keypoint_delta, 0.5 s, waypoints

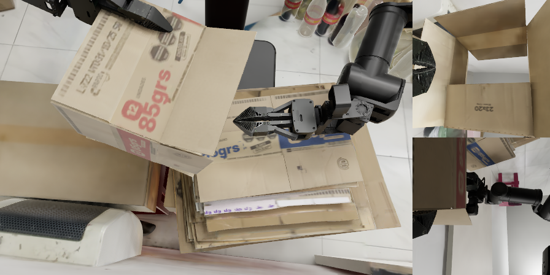R -73 450 360, 93 21 -32, 19 -98 -8, 2. L 72 632 255, -100 8 0, -1 -1 100, 0. Camera 944, 0 95 33, 100 0 0

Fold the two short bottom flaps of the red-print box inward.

R500500500501496500499504500 L503498481500500500500500500
